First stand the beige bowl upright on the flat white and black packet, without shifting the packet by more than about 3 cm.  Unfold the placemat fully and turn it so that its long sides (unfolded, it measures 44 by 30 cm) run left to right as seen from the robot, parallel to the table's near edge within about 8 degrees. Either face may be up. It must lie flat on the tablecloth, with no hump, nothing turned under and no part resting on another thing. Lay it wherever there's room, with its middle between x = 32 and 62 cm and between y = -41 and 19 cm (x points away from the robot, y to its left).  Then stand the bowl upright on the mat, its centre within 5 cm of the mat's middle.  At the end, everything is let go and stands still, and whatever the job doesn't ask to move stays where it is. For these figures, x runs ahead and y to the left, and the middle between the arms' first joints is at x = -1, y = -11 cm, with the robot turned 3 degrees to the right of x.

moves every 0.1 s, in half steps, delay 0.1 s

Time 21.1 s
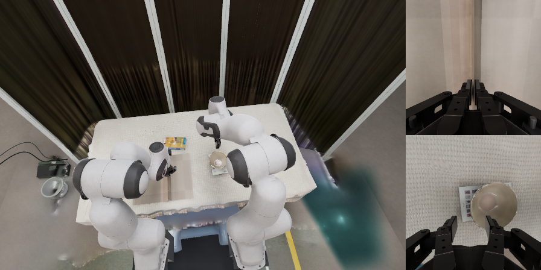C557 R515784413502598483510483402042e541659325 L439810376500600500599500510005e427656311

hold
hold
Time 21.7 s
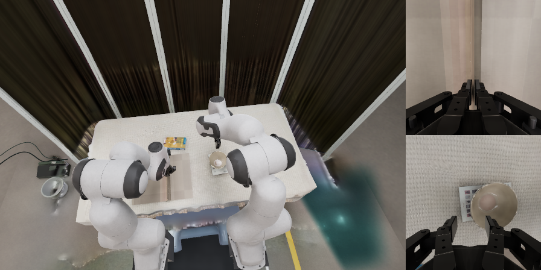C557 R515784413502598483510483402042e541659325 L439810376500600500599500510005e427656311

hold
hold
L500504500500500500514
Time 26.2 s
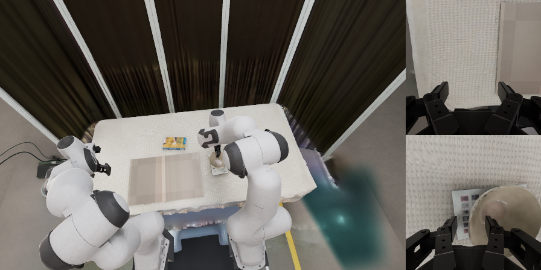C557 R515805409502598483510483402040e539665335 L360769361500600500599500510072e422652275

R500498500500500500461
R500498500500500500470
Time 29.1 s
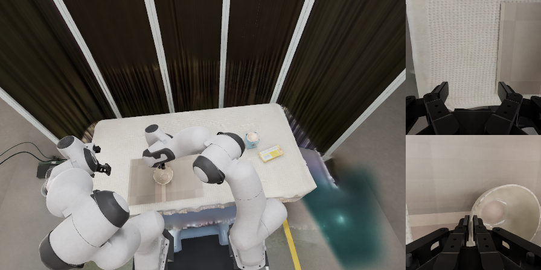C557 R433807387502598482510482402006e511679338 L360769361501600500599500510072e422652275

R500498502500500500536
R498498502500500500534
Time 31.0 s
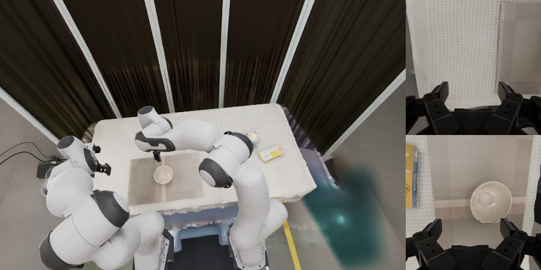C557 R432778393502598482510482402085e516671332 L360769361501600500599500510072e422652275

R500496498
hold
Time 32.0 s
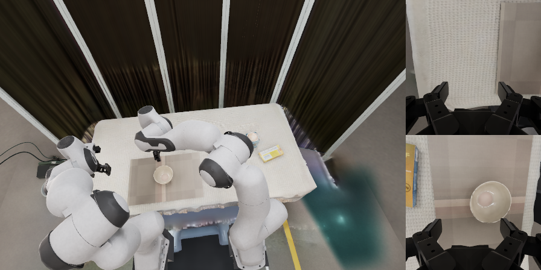C557 R432777393502598482510482402085e516670332 L360769361501600500599500510072e422652275

hold
hold
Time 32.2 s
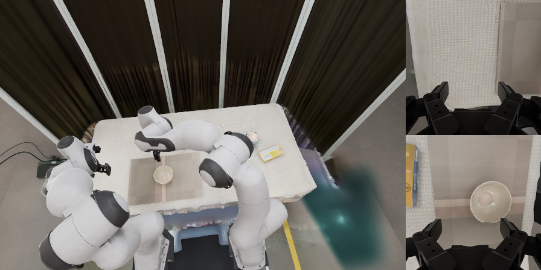C557 R432777393502598482510482402085e516670332 L360769361501600500599500510072e422652275

hold
hold
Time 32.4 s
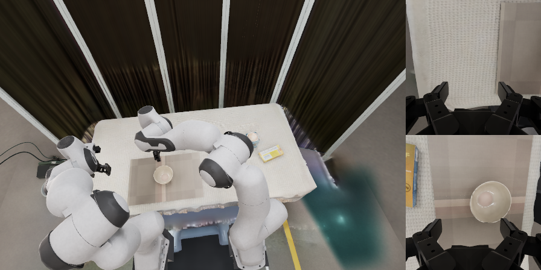C557 R432777393502598482510482402085e516670332 L360769361501600500599500510072e422652275

hold
hold
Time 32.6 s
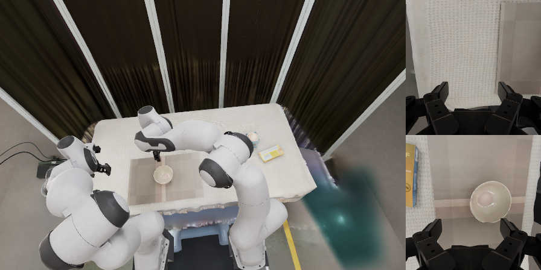C557 R432777393502598482510482402085e516670332 L360769361501600500599500510072e422652275

done
